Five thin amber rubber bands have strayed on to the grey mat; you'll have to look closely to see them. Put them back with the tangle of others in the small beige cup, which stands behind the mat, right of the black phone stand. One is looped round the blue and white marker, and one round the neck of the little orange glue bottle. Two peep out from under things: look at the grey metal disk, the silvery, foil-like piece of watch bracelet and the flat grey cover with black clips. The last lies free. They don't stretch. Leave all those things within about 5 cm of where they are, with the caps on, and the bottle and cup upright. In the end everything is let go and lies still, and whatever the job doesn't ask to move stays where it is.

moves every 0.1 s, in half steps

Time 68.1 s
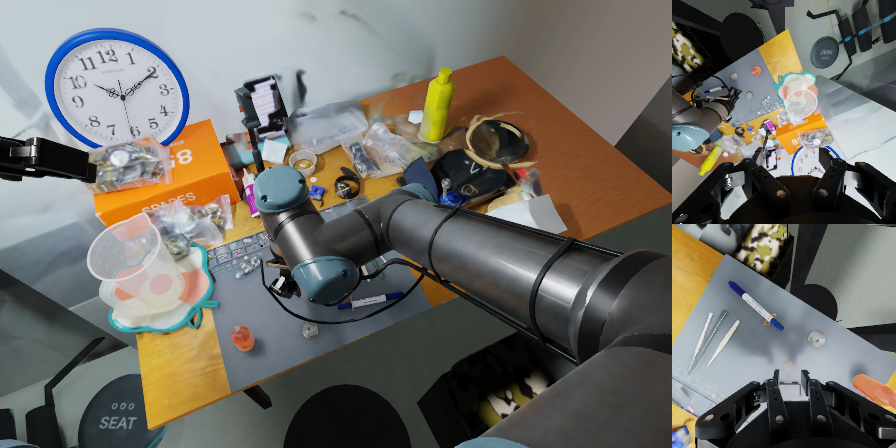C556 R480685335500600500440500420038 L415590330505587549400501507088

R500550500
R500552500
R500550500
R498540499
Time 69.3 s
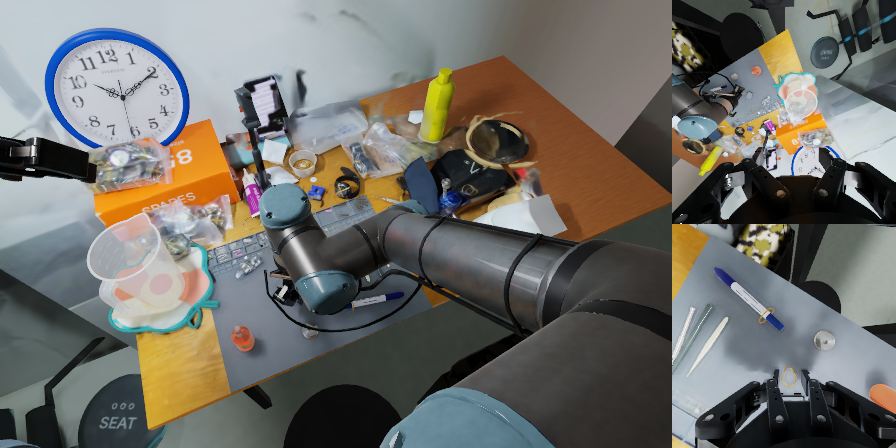C556 R480695335500600500440500420033 L415590330505587549400501507088

R500500500
R500500500500500500485
R500500500500500500492
R500500500500500500492
R500498500500500500492
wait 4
R500480500
R500460503
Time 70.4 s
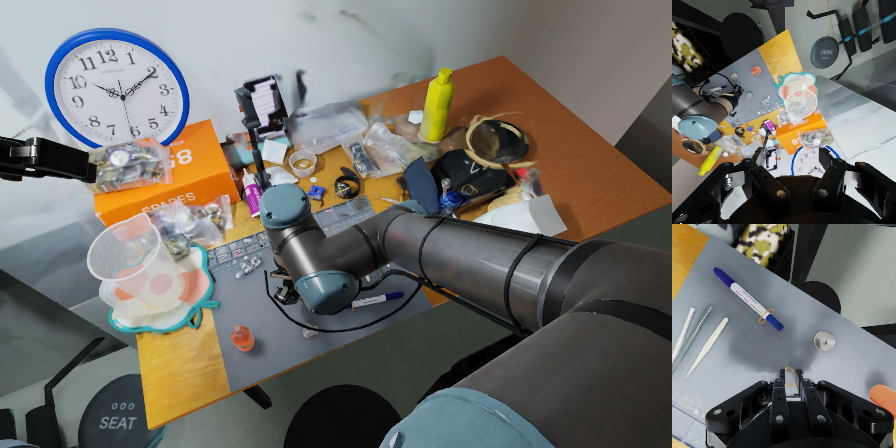C556 R480695335500600500440500420020 L415590330505587549400501507088

R499434526
R498416548
R497414558
R499418562
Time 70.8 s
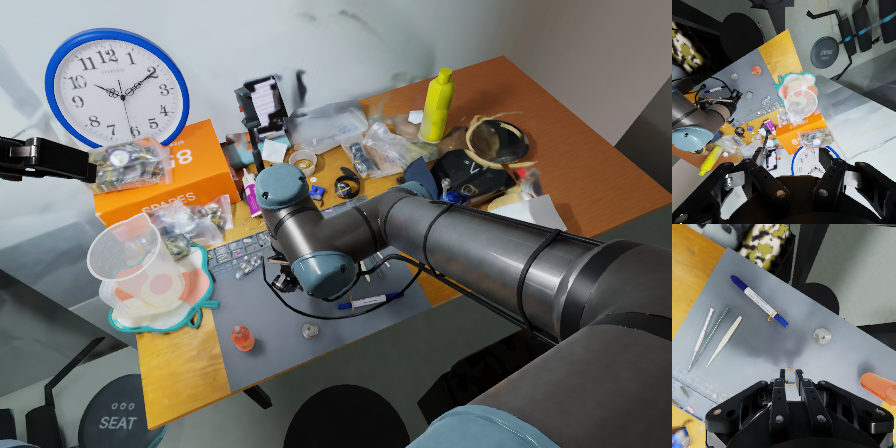C556 R480686339500600499440500420020 L415590330505587549400501507088

R498440548
R499460534
R500476518
R501488511
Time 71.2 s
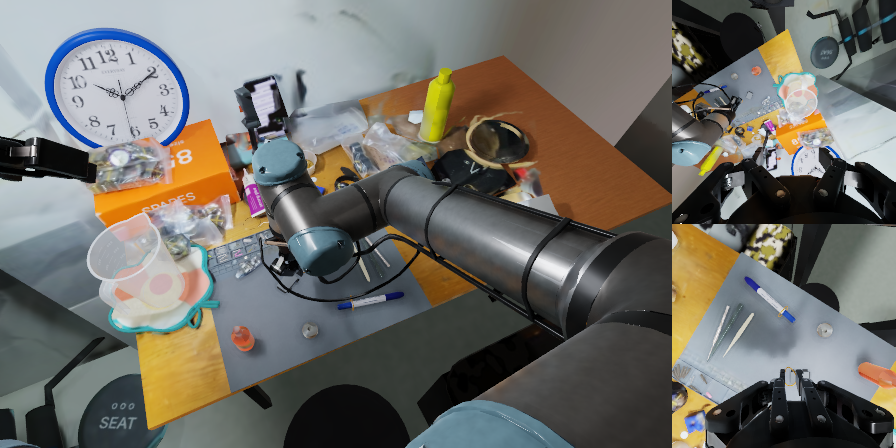C556 R480680343500600499440500420020 L415590330505587549400501507088

R500492506
R499496504
hold
hold
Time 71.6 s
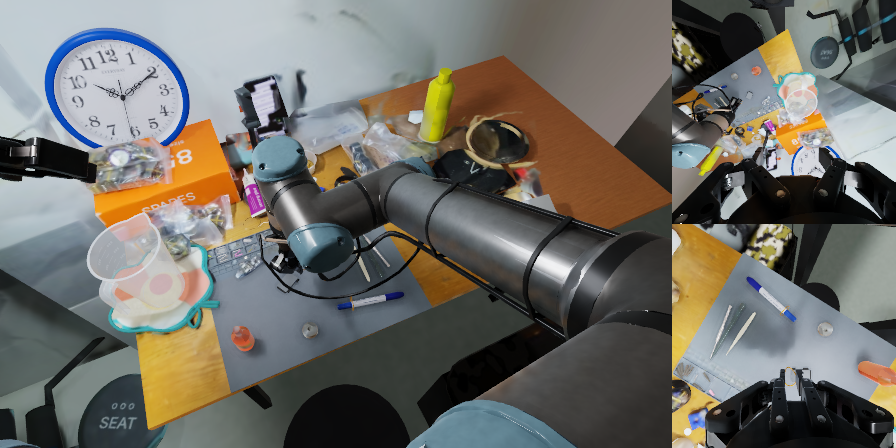C556 R480680344500600500440500420020 L415590330505587549400501507088

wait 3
R497502513
R488500550502500504490
R476498607505500510490
R466496672507498517490
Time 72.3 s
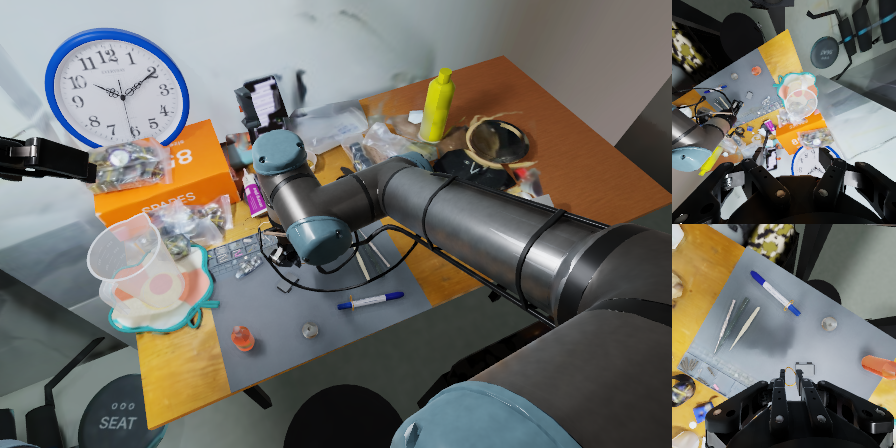C556 R478679350498600501440500420020 L415590330505587549400501507088

R460496734510498522490
R465500780515496526490
R476502728511496521490
R487506743514496520490
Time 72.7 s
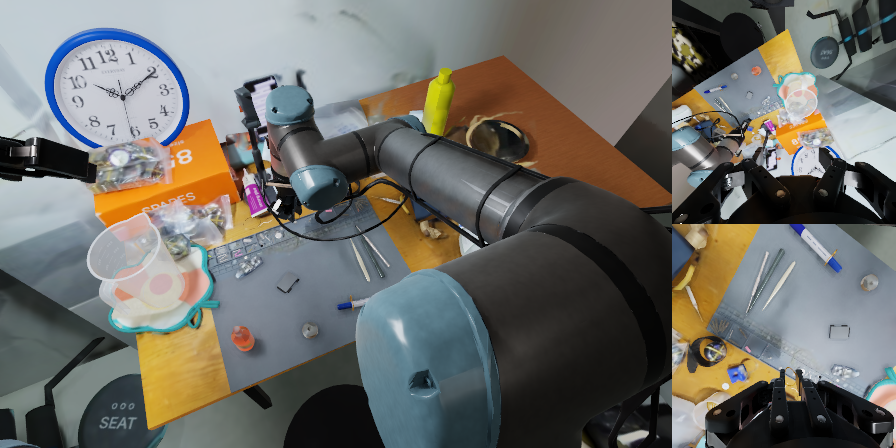C556 R474679379489599506441498419020 L415590330505587549400501507088

R500512749516496522490
R510516762517496523490
R512514705514496517490
R521516689514496517490
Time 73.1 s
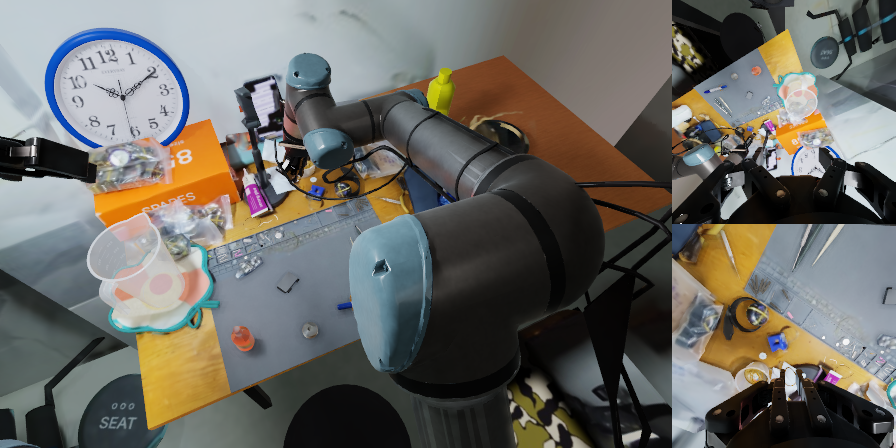C556 R473679405481597512443498418020 L415590330505587549400501507088

R523516659512496513490
R523516626511496512490
R517512587508498507490
R512510553505498504490
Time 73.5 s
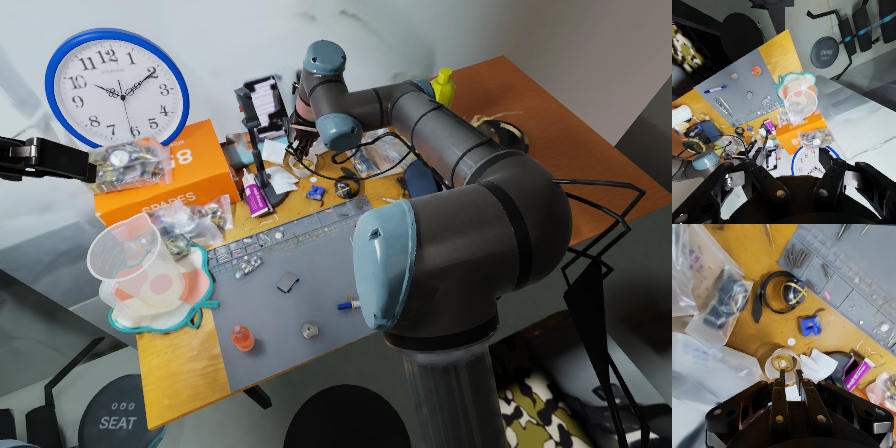C556 R476681423475595516444500417020 L415590330505587549400501507088

R508508528
R504506514
R503504505
R502504501
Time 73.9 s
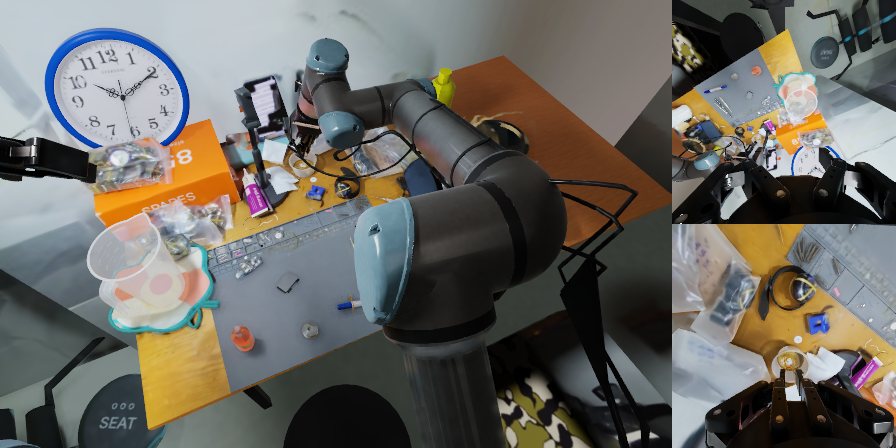C556 R477681426474595517444500417020 L415590330505587549400501507088

hold
hold
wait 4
R501512496
R501522493
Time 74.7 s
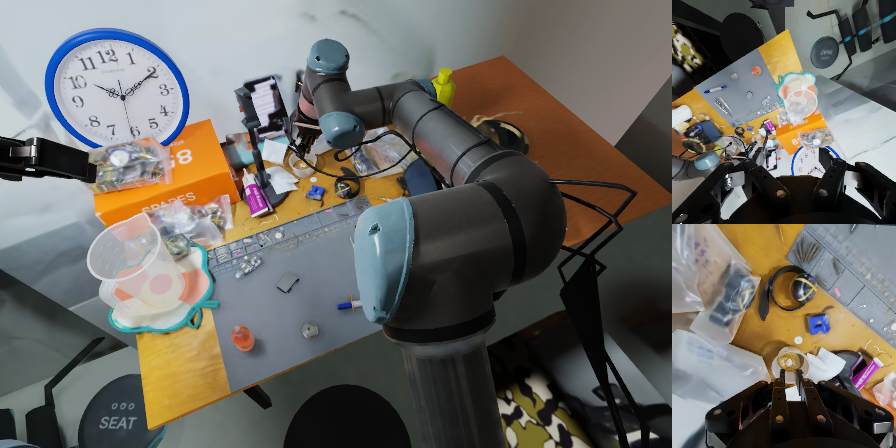C556 R477682426474595517445500417020 L415590330505587549400501507088

R501526490
R502534491
R501538493
R500536494
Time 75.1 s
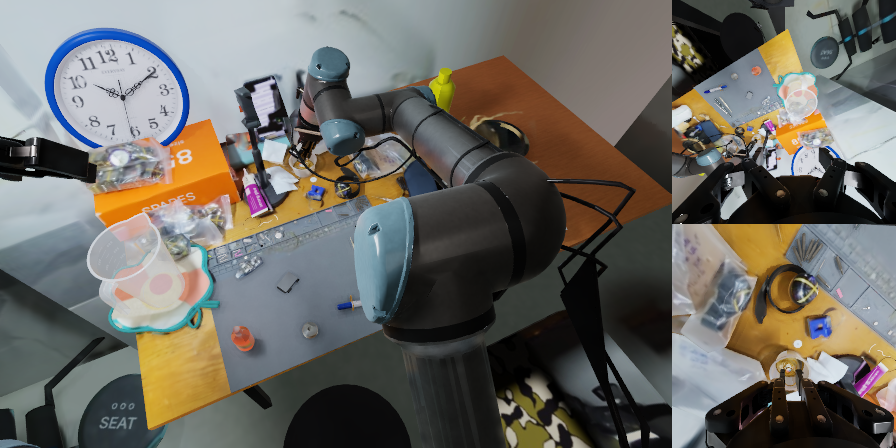C556 R477685425474595517445500417020 L415590330505587549400501507088

R500528497500500500514
R500518497500500500506
R500510497500500500506
R498506499500500500506
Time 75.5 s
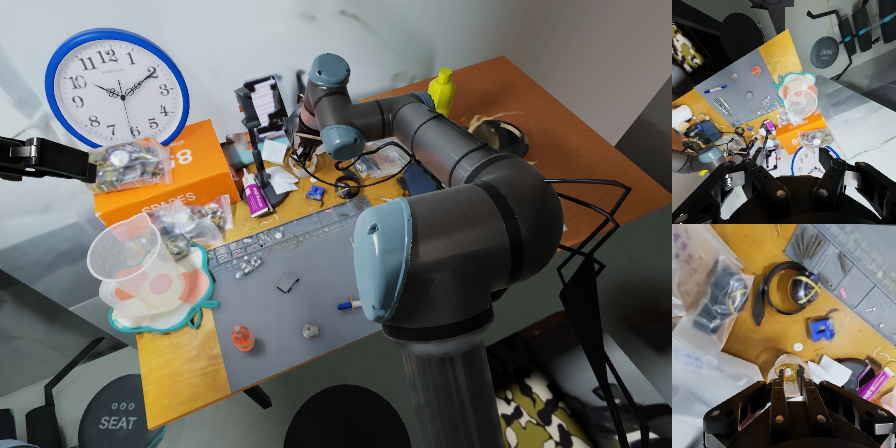C556 R477688425474595517445500417027 L415590330505587549400501507088

hold
hold
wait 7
R501470498
R503442497
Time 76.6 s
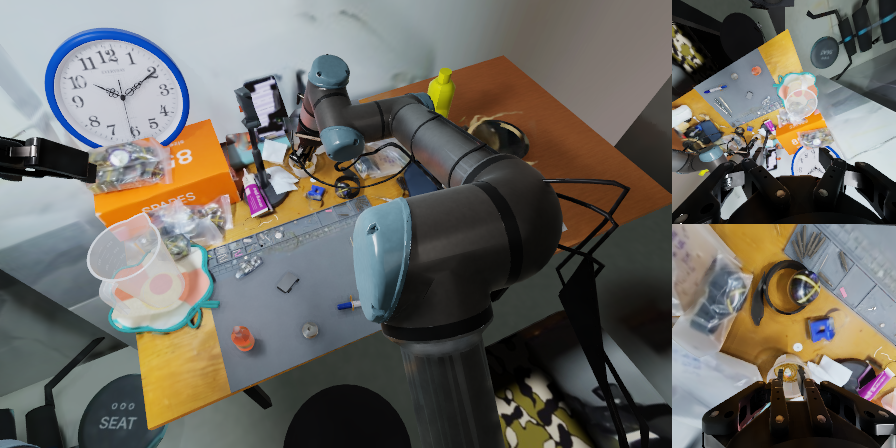C556 R477688424474595517445500417026 L415590330505587549400501507088

R515408471500500500504
R526376449
R534374434502500501507
R537384424500500500507
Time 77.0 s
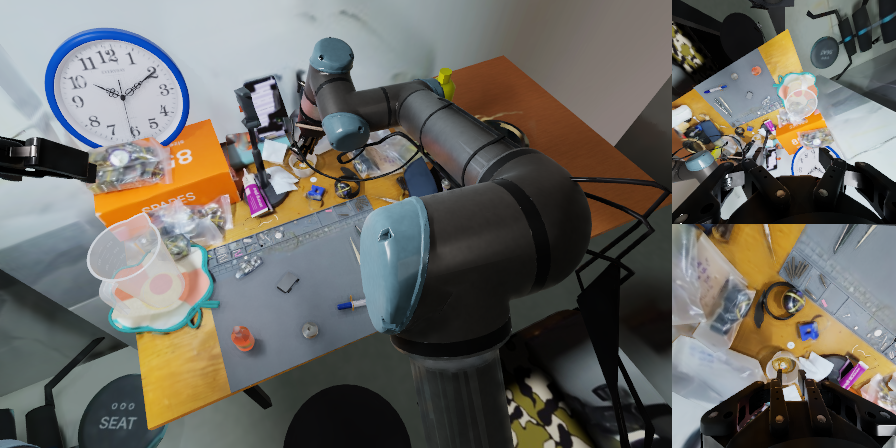C556 R479676420474595517444500417030 L415590330505587549400501507088

R529412443500500500505
R519442460
R511464478
R506480490
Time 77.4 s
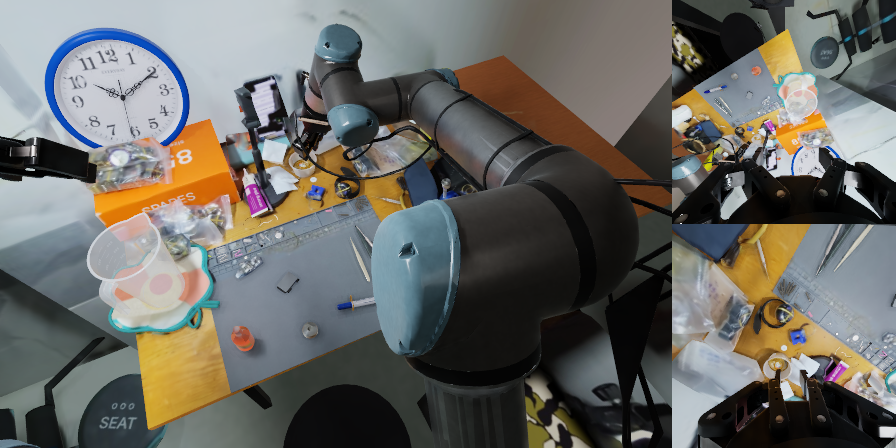C556 R482669414475595516444500417034 L415590330505587549400501507088

R504488495
R504492498
R503494500
R503496500
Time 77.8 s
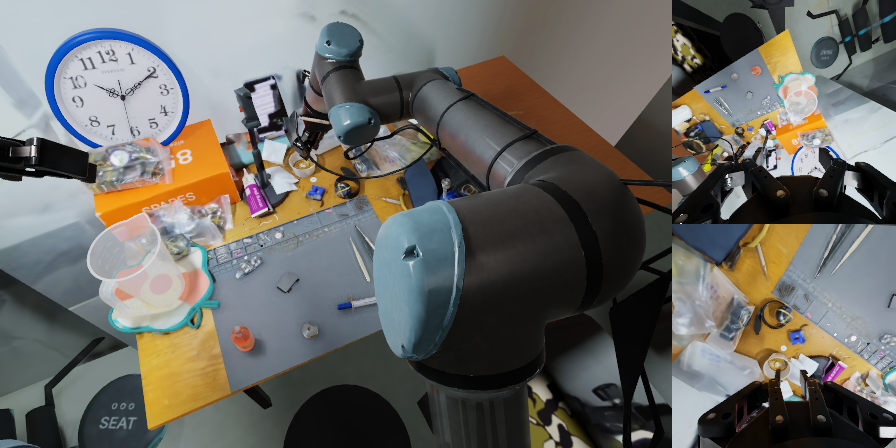C556 R482667413475595517444500417034 L415590330505587549400501507088

hold
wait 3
R504502495
R517504480500492500500
R537508455500484497500
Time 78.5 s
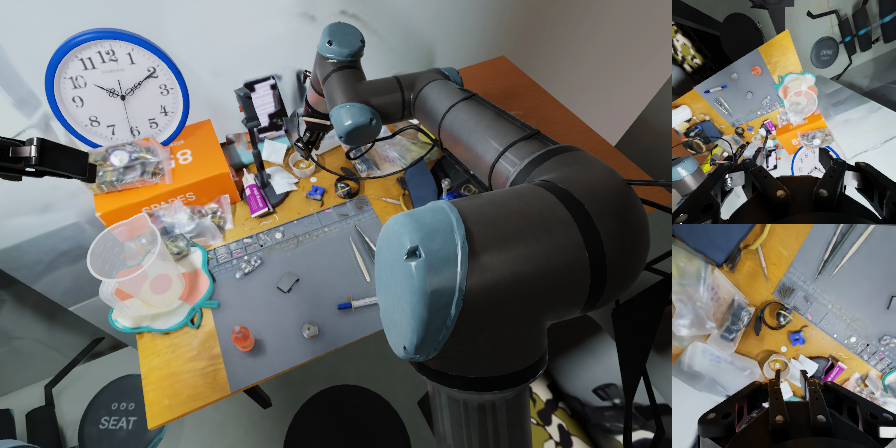C556 R483667412475595516445500416034 L415590330505587549400501507088

R560512425500472494500
R583520390500462494500
R604526354498452493500
R617534321498444493500
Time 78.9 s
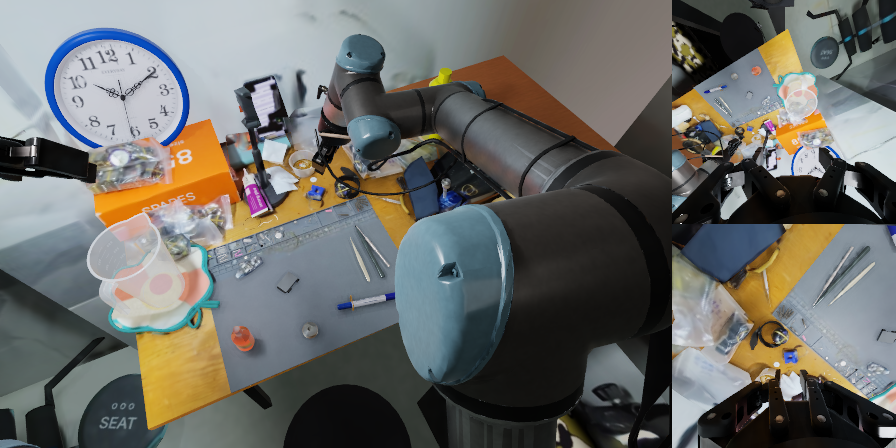C556 R492669401475596512458501409034 L415590330505587549400501507088

R622542291498438496500
R623550265497436497500
R592540312498450499500
R586544301499450502500
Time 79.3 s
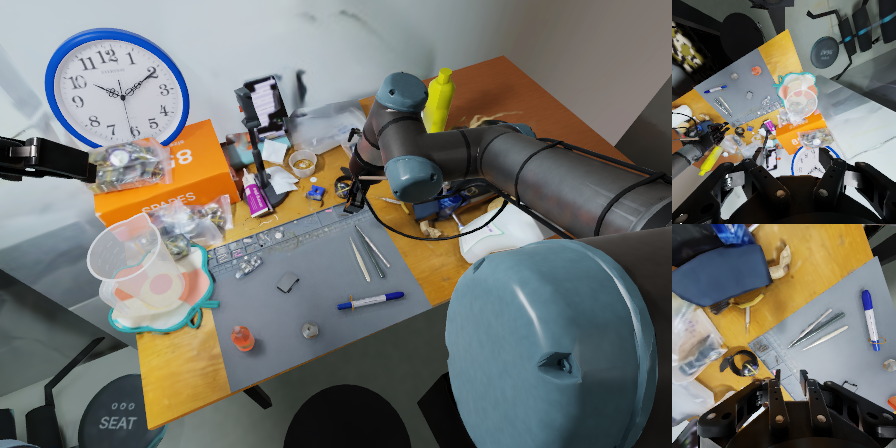C556 R507674376474596505482500402034 L415590330505587549400501507088

R578548292499448502500
R576552277499446504500
R570556271499446504500
R558554285500450506500
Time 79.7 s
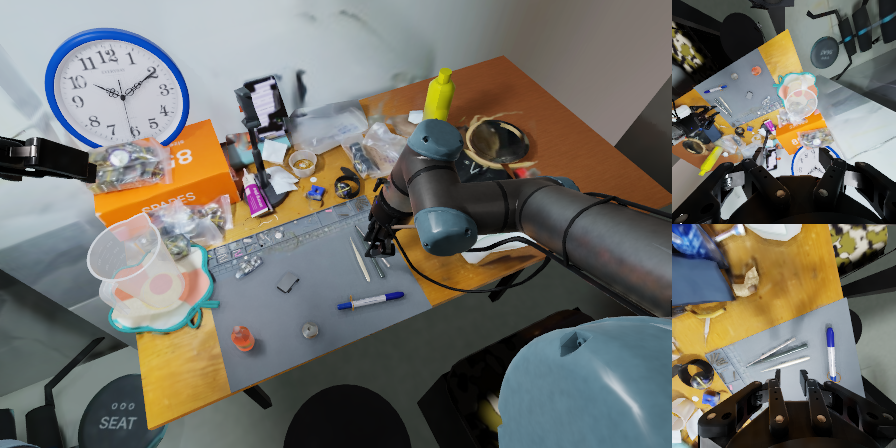C556 R515679353473596499501499400034 L415590330505587549400501507088

R546548314500458506500
R530536359502470504500
R519524408500480503500
R509514447500490503500
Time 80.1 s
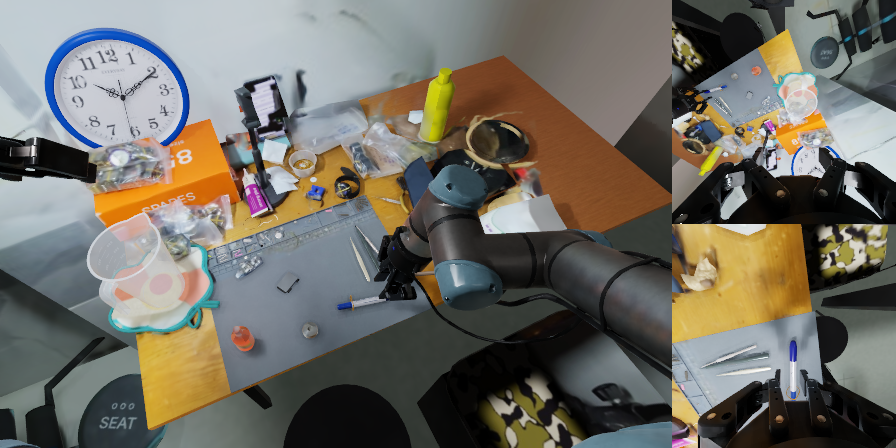C556 R520685331471596495518500402034 L415590330505587549400501507088

R504508474
R502504489
R501502496
hold
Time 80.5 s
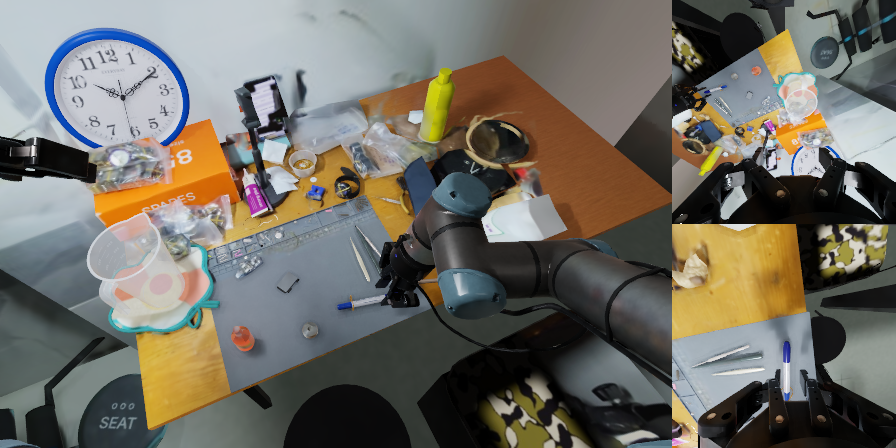C556 R521686329471595494519500402034 L415590330505587549400501507088

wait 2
L511508509500504500500
L540528530497514503500
L588564558493530505500
L643610585491550508500
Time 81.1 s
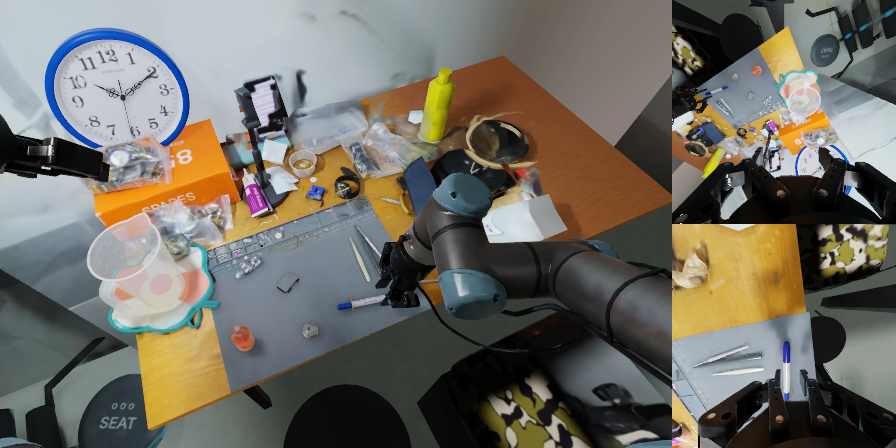C556 R521686329471595494519500402034 L417592332506587549400501510088

L699656600488570511500
L670636582489560509500
L706670574488572511500
L653630546491554508500
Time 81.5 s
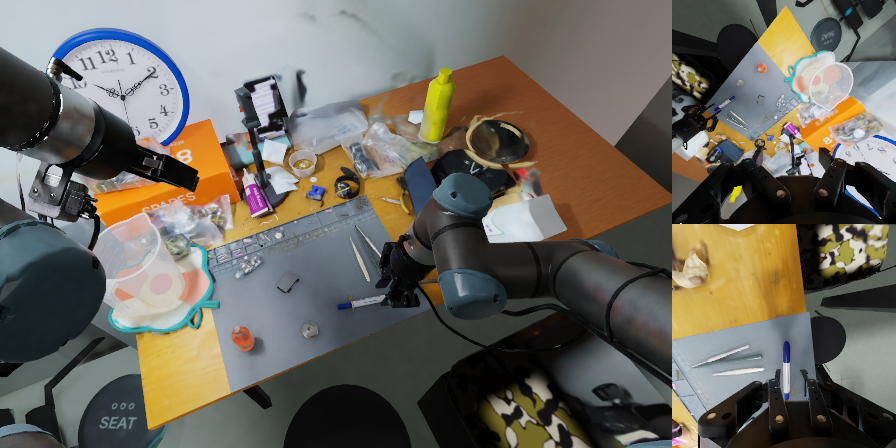C556 R521686329471595494519500402034 L441610344515590541408498538088

L694670537489568509500
L728712516489582509500
L689678506491570508500
L711712480489582509500
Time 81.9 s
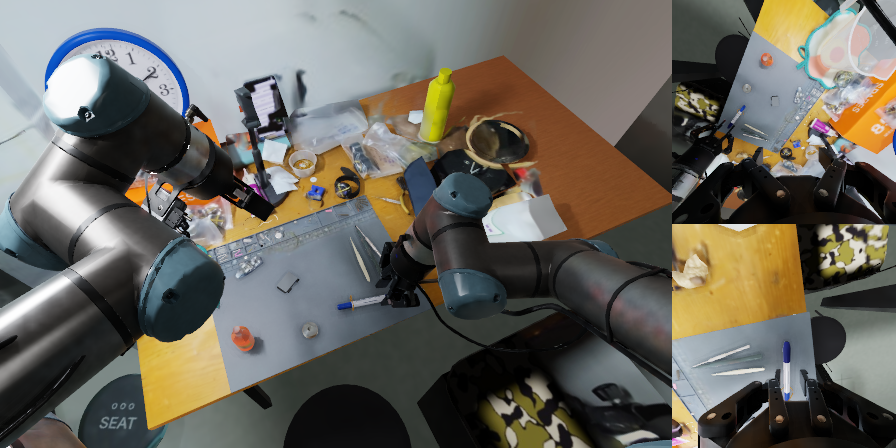C556 R521686329471595494519500402034 L465631348522592532423497564088

L651658476492560506500
L668688450492570506500
L673708423492578506500
L639670433493564505500
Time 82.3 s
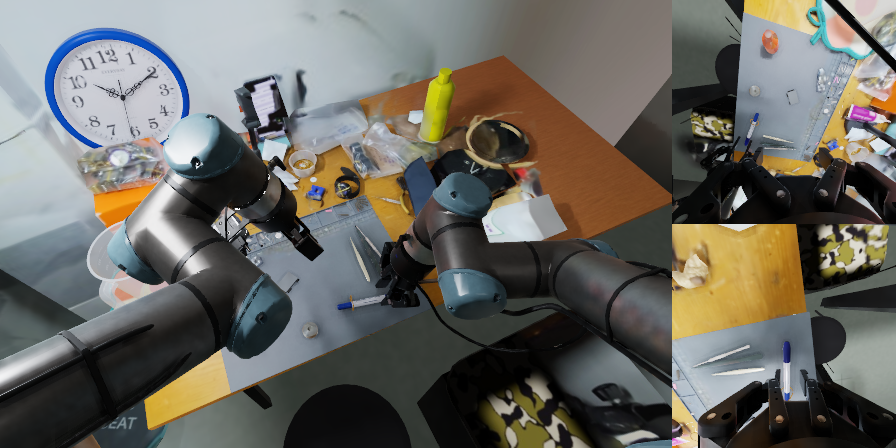C556 R521686329471595494519500402034 L486653343528594521445498583088

L634678413493568505500
L618670404493566505500
L602656401493562505500
L579626415495550503500
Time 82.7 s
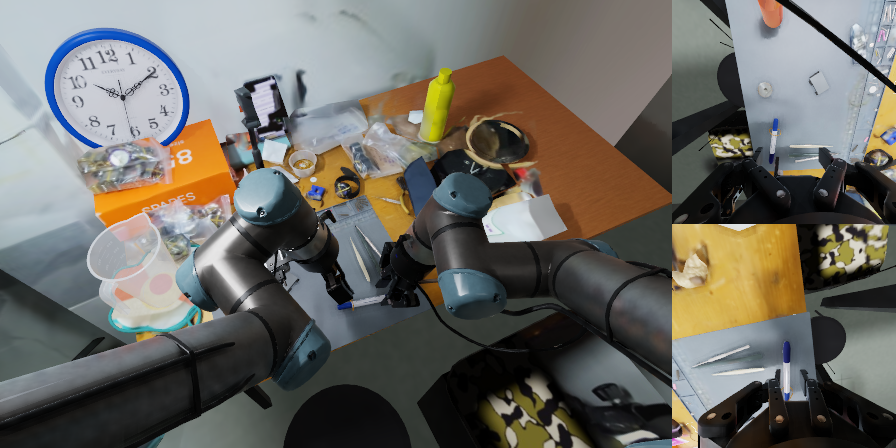C556 R521686329471595494519500402034 L501674333530595510469499595088

L550586440497534503500
L527552463499520502500
L513528479500510500500
L506514490
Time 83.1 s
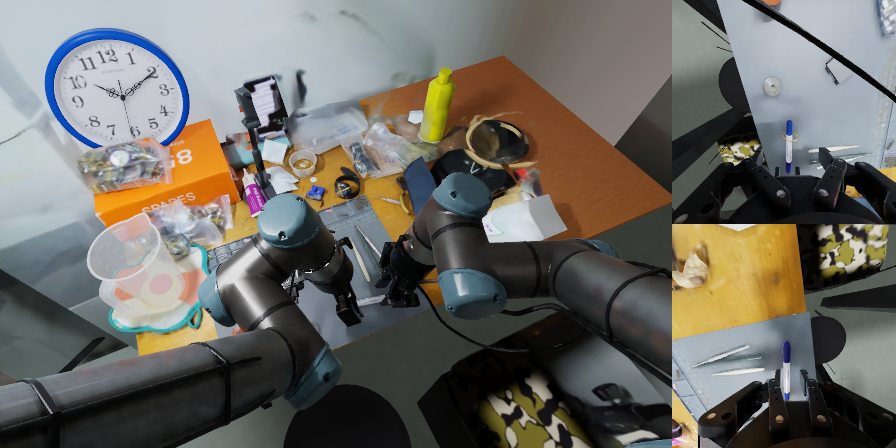C556 R521686329471595494519500402034 L506682327530595506480500598088

L502508494
L501504496
hold
hold
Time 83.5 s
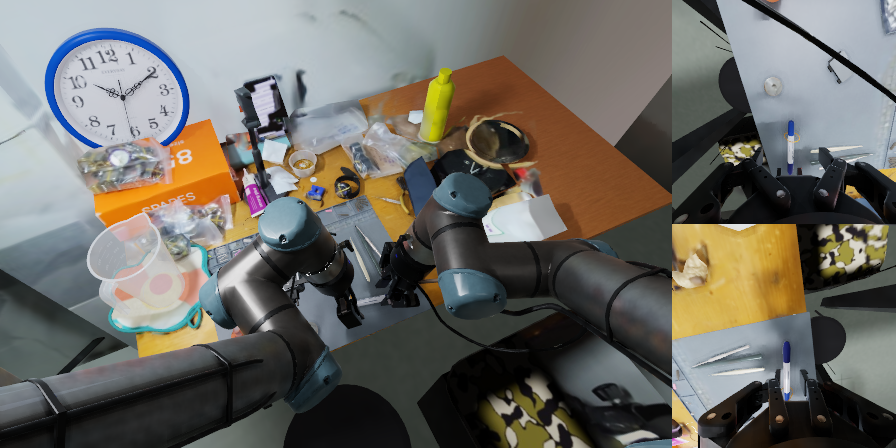C556 R521686329471595494519500402034 L506682327531595506481500598088

hold
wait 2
R499512502 L500502503500500500490
R499522504 L499504504500500500490
R498528506 L499506504500500500490
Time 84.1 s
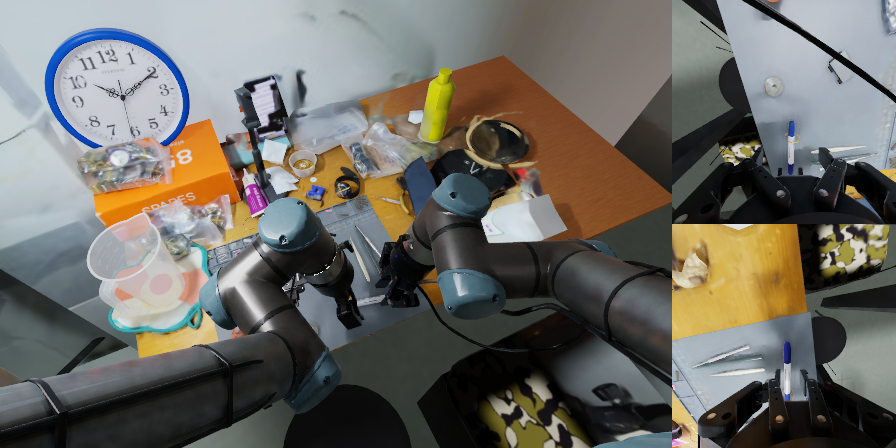C556 R521687329471595494519500402034 L506683326530595506481500598084

R499534504 L499508504
R499536502 L500510506500500500482
R499536502 L500510506500500500483
R500532500 L499510504500500500483
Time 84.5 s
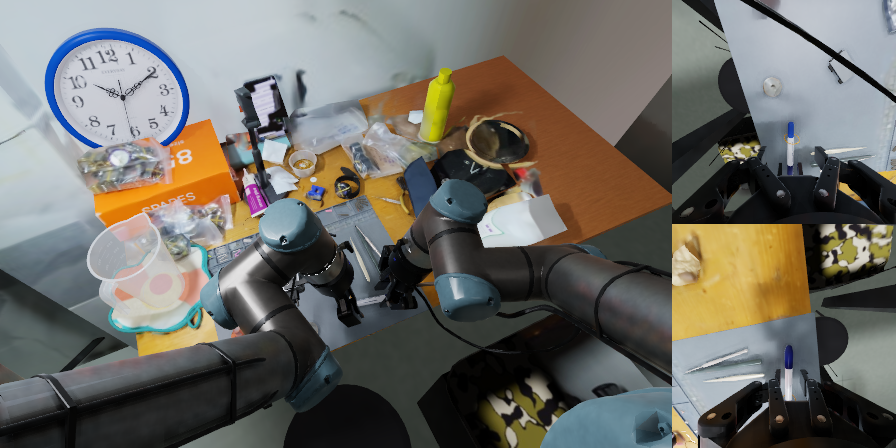C556 R521691330471595494519500402034 L506684327530595506481500598071

R500524500 L499514504500500500468
R500516500 L500516506500500500482
R500508500 L499520504500500500485
R500504500 L499516504500500500485
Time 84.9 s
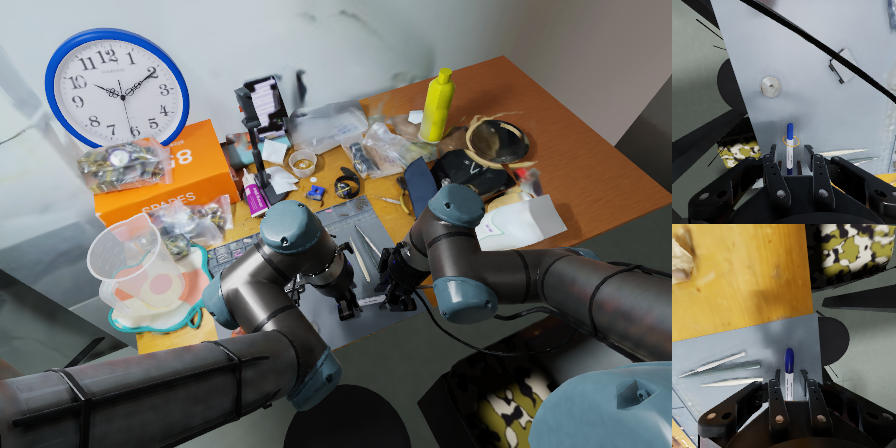C556 R521693330471595494519500402034 L506685327530595506481500598048

L500516503
L499516502
L499516502
L499516502
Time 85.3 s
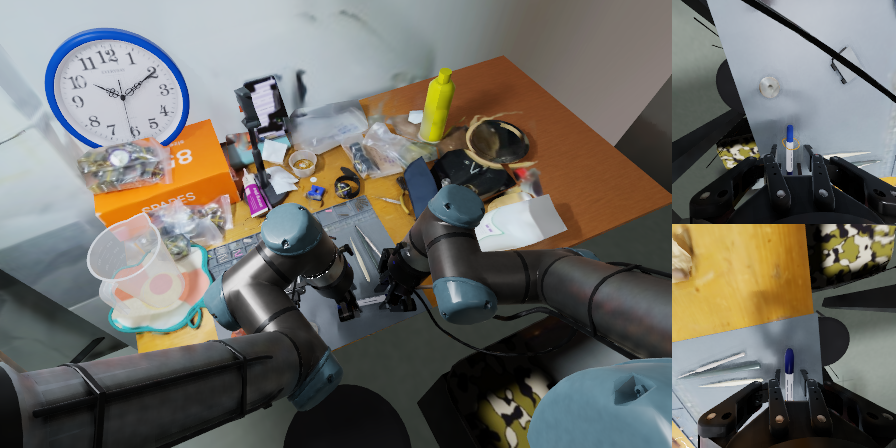C556 R521693330471595494519500402034 L506687328530595506481500598046

L499514502
L499514502
L499512502
L499510502
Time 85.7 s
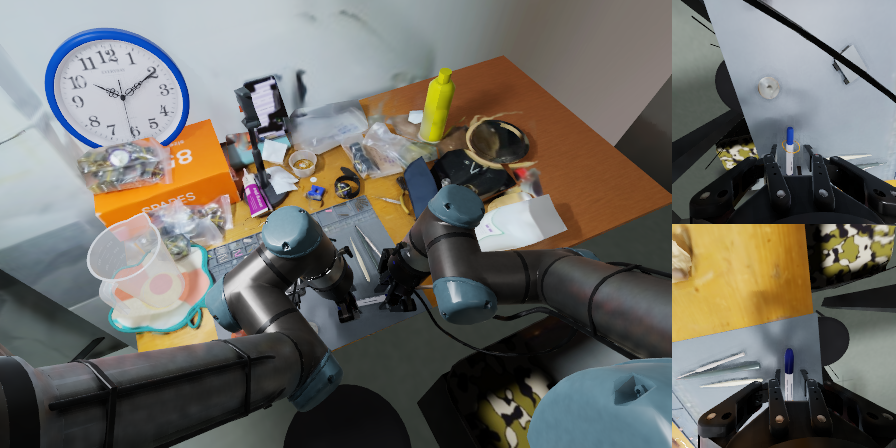C556 R521693330471595494519500402034 L506689328531595506481500598046

L500510500
L500510500
L500510500
L500508500
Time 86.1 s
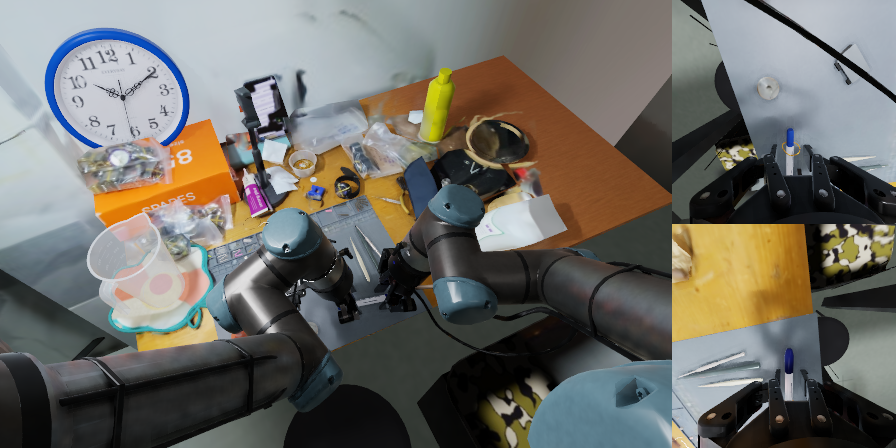C556 R521693330471595494519500402034 L506690328531595506481500598046

L500508500
L500508500
L502508501
L500508503
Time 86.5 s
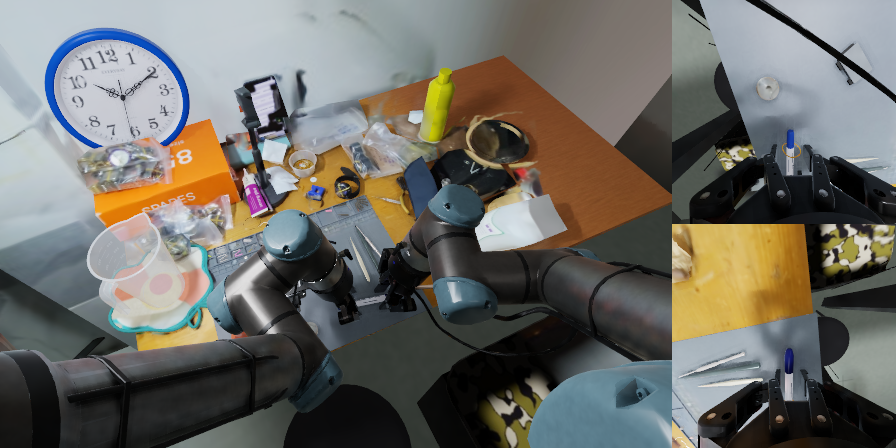C556 R521693330471595494519500402034 L506691328531595506481500598046

L500508503
L499508502
L500506500
L500504500
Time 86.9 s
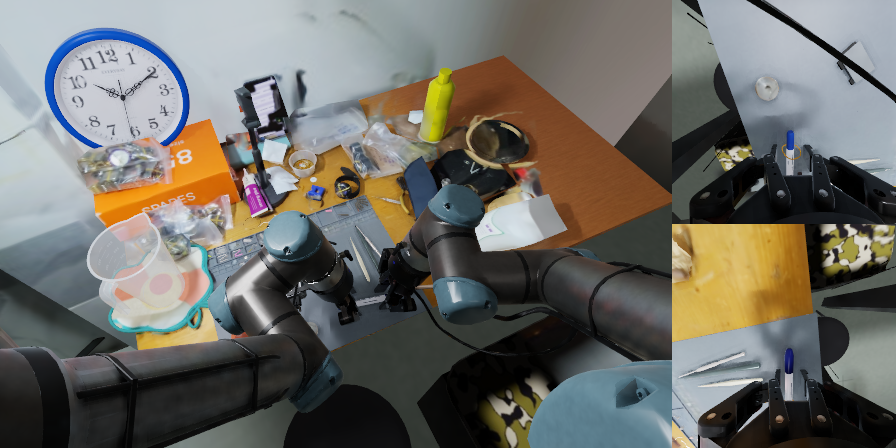C556 R521693330471595494519500402034 L506692328531595506481500598046

R500500500501500498468 L500504500500500500464
R500500500500500500468 L500502500500500500464
R500500500500500500468 L500502500500500500464
hold
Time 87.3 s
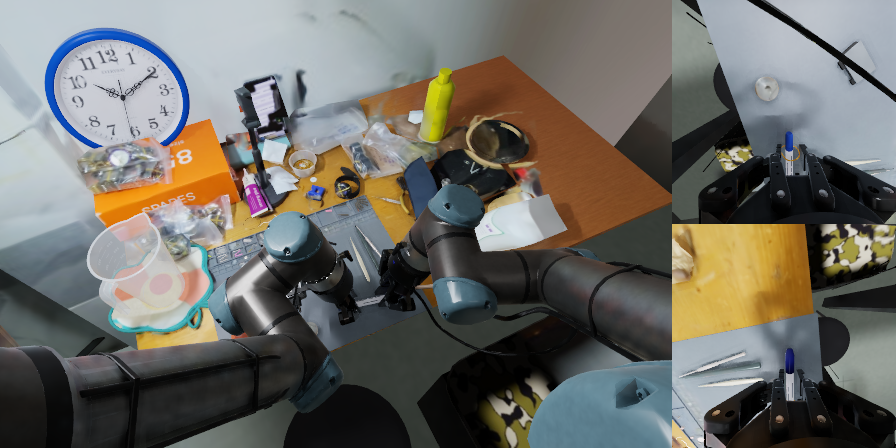C556 R521693330471596495519500402019 L506692328531595506481500598030

R500502497498500499479 L500500500500500500479
R500502497498500499488 L500500500500500500481
R500502497498500499488 L500500500500500500481
R500500500500500500488 L500500500500500500481
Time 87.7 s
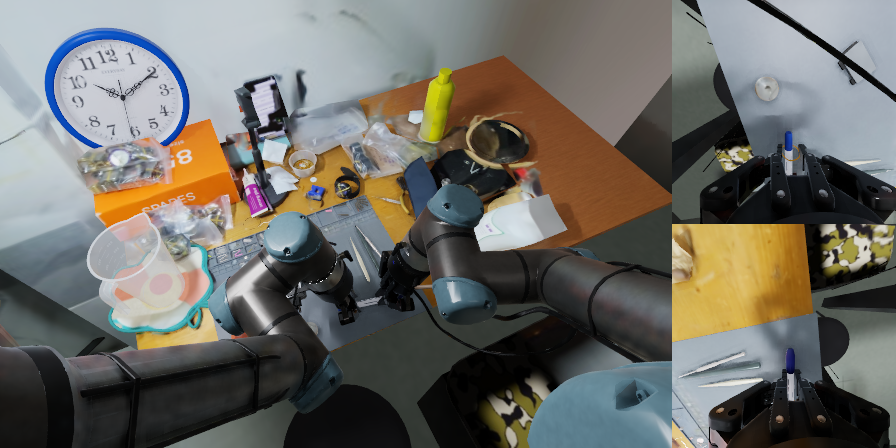C556 R521693330471596494519500402014 L506692328531595506481500598029

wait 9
R498488499 L497492500
R498476499 L496484499
R498476499 L484484497
R500478500 L474486496
R500484503 L463490494
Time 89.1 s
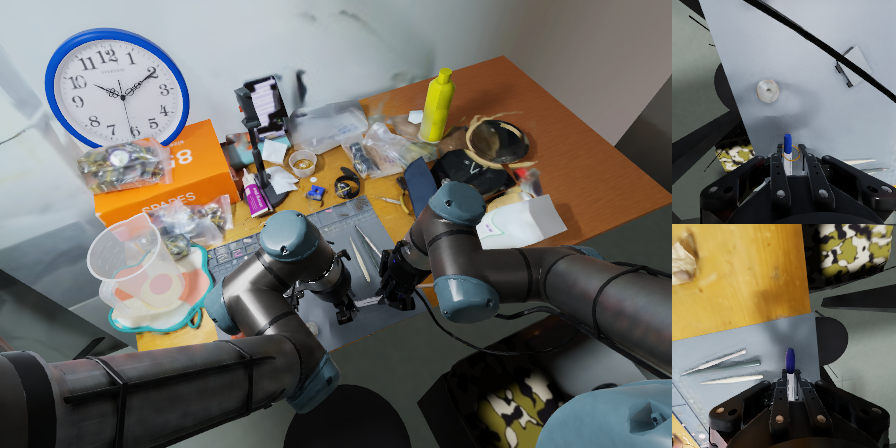C556 R521691330471596494519500402014 L504691327530595506481500598029

R500490503 L463494494
R500494503 L458496493
R500494503 L457498492
R500496503 L454498492
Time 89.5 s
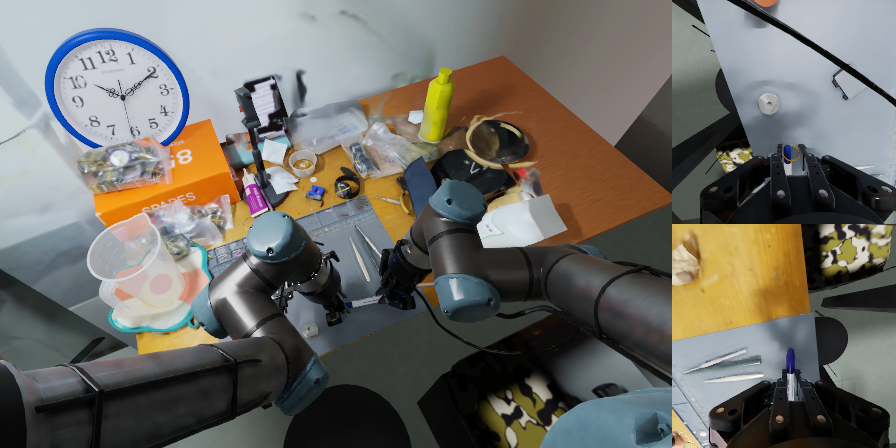C556 R521690330471596494519500402014 L500691326530595506481500598029

L458498493
R499510502 L470498495
R500524500 L481498497
R500524500 L490498499
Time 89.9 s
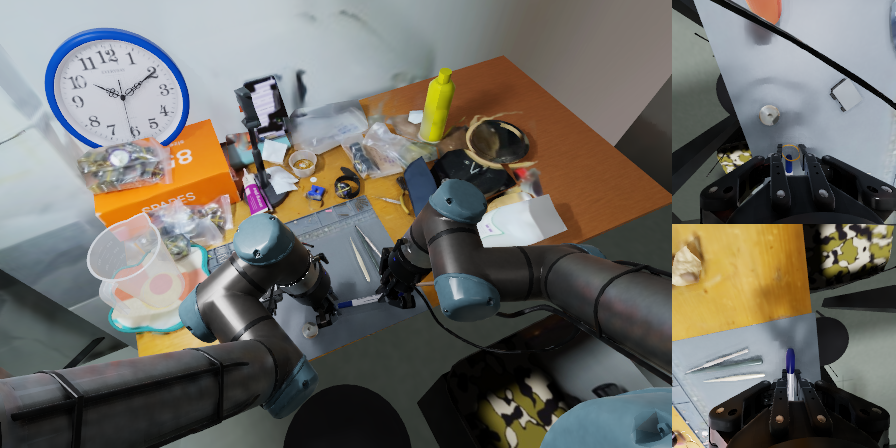C556 R521691330471596495519500402014 L496691326530595506481500598029

R500522497 L496498499
R498516496498500499516
R500512497498500499516
R500508497498500499516
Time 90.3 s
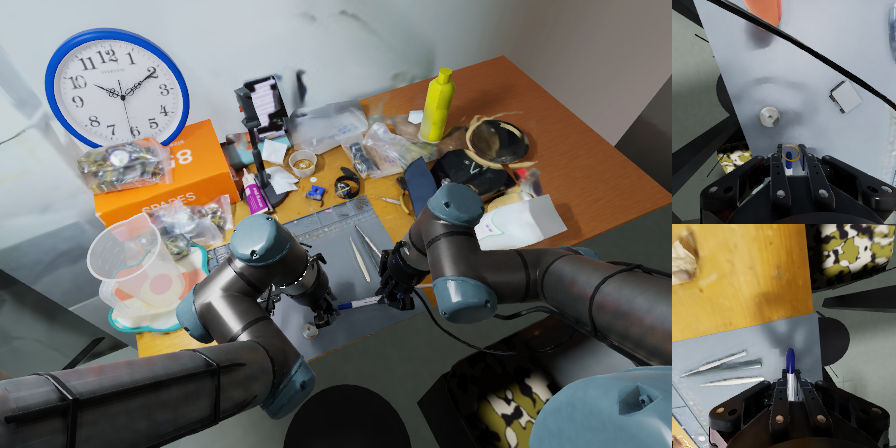C556 R521693330471596495519500402016 L495690326530595506481500598029

R500504497500500500516
R500500497500500500512
hold
hold
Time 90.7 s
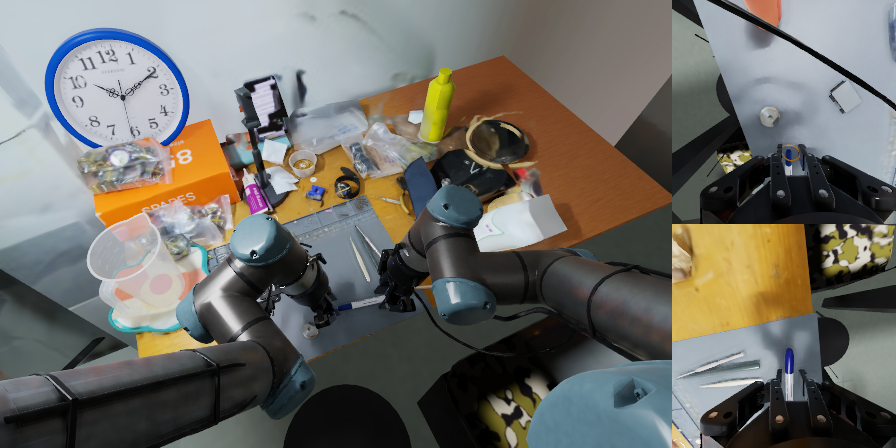C556 R521693330471596494519500402030 L495690325531595506481500598029

hold
hold
hold
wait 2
R502480501 L500480503
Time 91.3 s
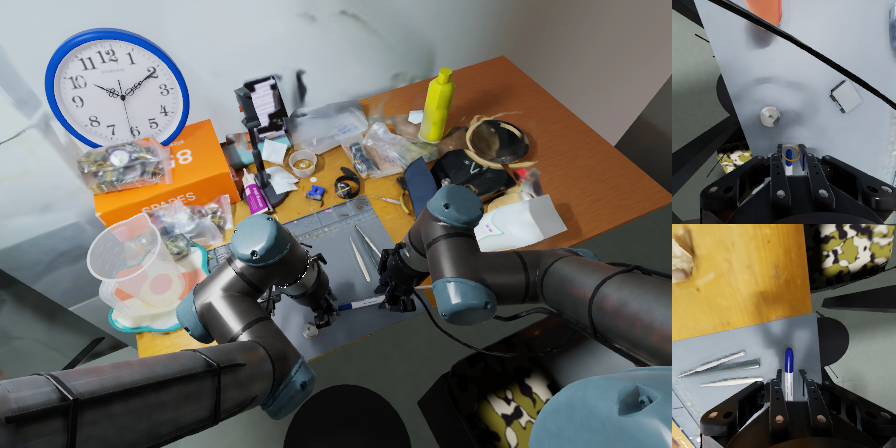C556 R521693330471596494519500402030 L495690325530595506481500598029

R502458501 L499460504
R514440493500500500515 L495436524
R525428487500500500515 L492416546
R538424478500500500531 L488414556
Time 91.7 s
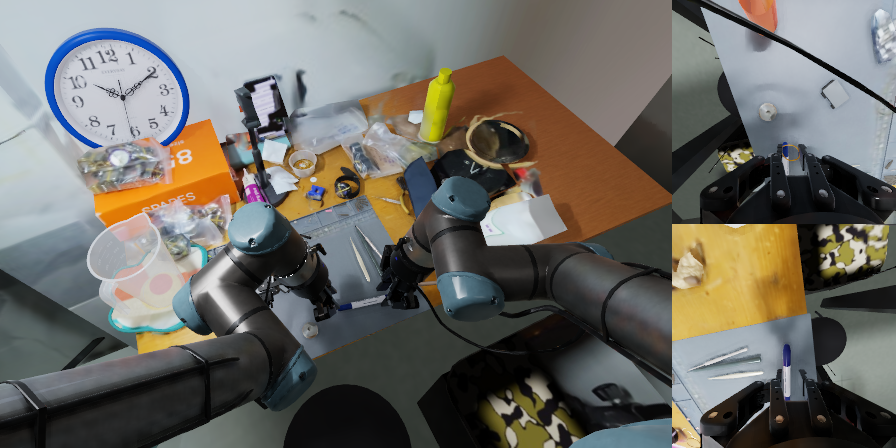C556 R522687329471596494519500402035 L495684328530595506481500598029

R548424473500500500531 L488418559
R541440477500500500531 L490440545
R531458482500498500525 L493460529
R520474486500498500515 L495478517
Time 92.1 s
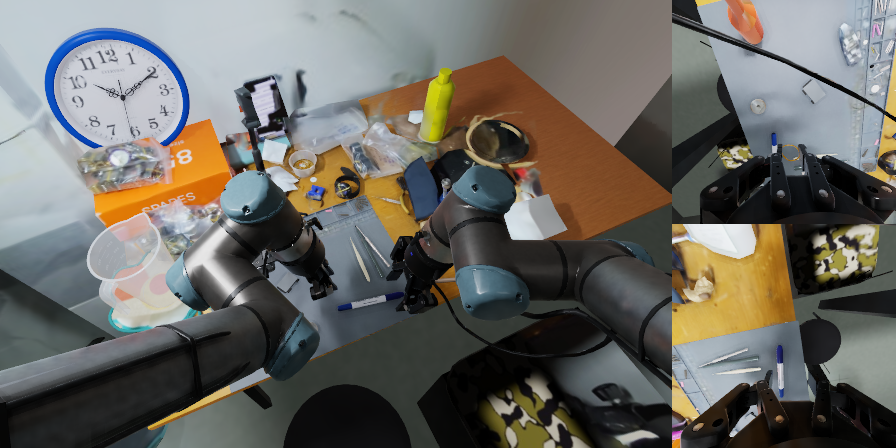C556 R527679326471596494519500402064 L494676334530595506481500598029

R514486491500500500509 L498488509
R509490492 L499494504
R507494495
R507494495
